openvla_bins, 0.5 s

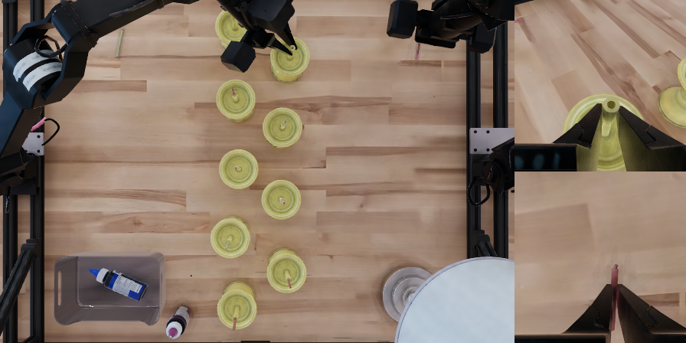R 318 -254 807, -8 0 100, 99 15 8, 3. L 55 -218 740, 66 45 60, -54 84 -3, 9. Camera 852, 0 0 -100

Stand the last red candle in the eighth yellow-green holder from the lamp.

114 131 118 151 111 104 0 128 128 128 128 128 128 8
